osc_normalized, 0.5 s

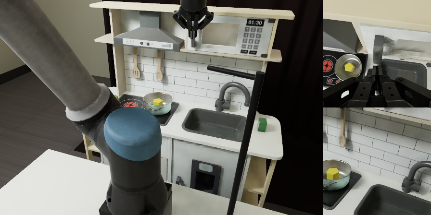R 433 -11 333, 47 7 -88, 15 -99 0, 1. Camera -379 -203 520, 82 30 -49, 35 -94 1

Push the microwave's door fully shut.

[0.034, 0.001, -0.003, 0.000, 0.000, 0.000, 1.00]
